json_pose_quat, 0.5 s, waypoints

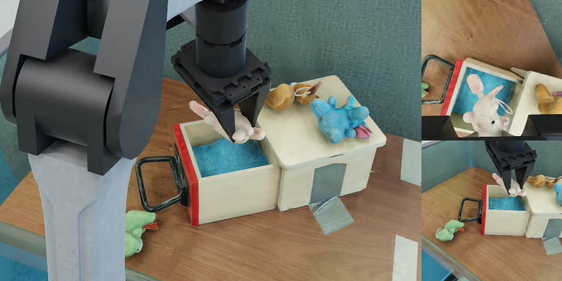R 359 -21 132, 19 7 -98, 83 -54 13, 26. Camera -181 -201 652, 67 27 -69, 38 -93 0
{"arm": {"position": [0.359, -0.021, 0.132], "rotation": [0.016, 0.871, 0.481, 0.101], "gripper": 0.026}}

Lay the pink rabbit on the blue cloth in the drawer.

{"arm": {"position": [0.359, -0.022, 0.102], "rotation": [0.016, 0.873, 0.477, 0.104], "gripper": 0.022}}
